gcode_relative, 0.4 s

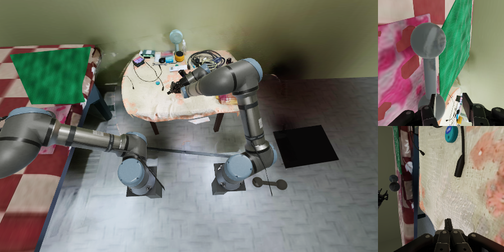R 595 99 536, -22 85 -47, 11 -46 -88, 0. L 321 975 675, 85 -26 -45, 46 -2 89, 45. Camera -199 -15 1469, 48 -2 -88, -5 -100 -1

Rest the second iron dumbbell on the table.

T1 G91 G1 X-0.6 Y-0.1 Z1.7 A0.0 B0.0 C0.0 S40.0
T2 G91 G1 X0.0 Y0.0 Z0.0 A0.0 B0.0 C0.0 S44.0
